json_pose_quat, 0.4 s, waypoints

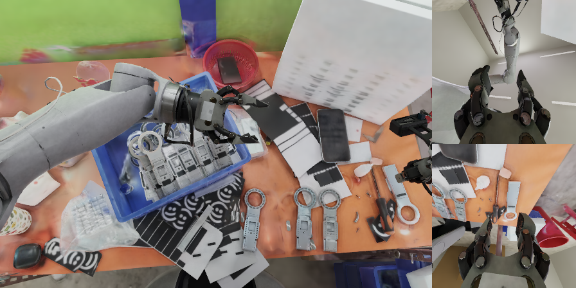R 355 -451 119, 0 0 -100, 27 -96 0, 54. L 406 -65 326, -24 -97 1, 92 -22 34, 53. Camera 198 13 851, 30 0 -95, 1 -100 0
{"right": {"position": [0.355, -0.451, 0.119], "rotation": [0.001, -0.991, -0.135, 0.002], "gripper": 0.054}, "left": {"position": [0.406, -0.065, 0.326], "rotation": [0.528, 0.619, 0.332, -0.477], "gripper": 0.053}}

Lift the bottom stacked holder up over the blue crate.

{"right": {"position": [0.395, -0.470, 0.019], "rotation": [-0.006, -0.991, -0.122, 0.045]}, "left": {"position": [0.407, -0.065, 0.326], "gripper": 0.054}}
